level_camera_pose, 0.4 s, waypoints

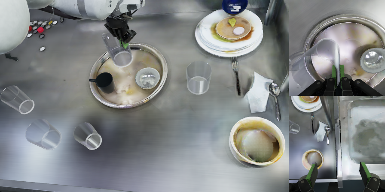R 401 317 297, 6 87 48, 99 0 -12, 87. L -176 578 694, -4 99 14, 80 11 -59, 9. Camera 721, -13 79 59, 99 17 0
R600579324506587548599500488087 L456644424496599514580511441009

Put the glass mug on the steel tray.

L456645425496599513580511441021
